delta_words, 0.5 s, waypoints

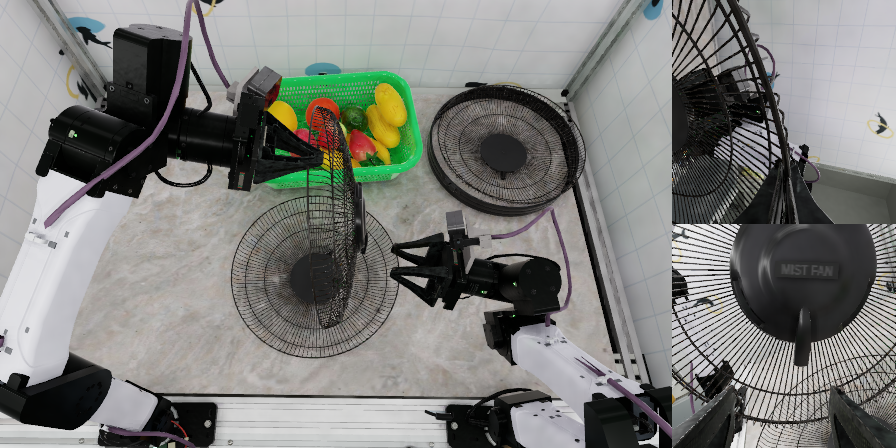R 99 628 228, -98 -8 18, 13 44 89, 49. L -27 428 282, 96 27 -3, 27 -96 3, 3. Camera 857, 0 91 42, 100 0 0

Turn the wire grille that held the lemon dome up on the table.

R right 0 tipaway 0 close 1 L right 2 up 9 near 6 tipaway 1 cw 3 tipright 3 close 3
